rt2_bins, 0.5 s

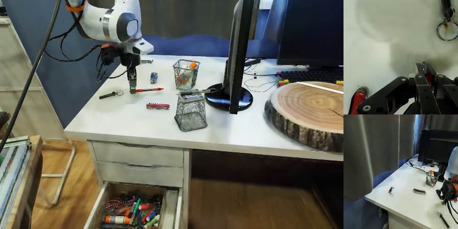R 394 520 33, -5 1 -100, 5 100 1, 10. Camera 332 -324 478, 21 80 -56, 96 -27 -2

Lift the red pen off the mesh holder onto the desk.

0 128 128 121 128 129 128 255
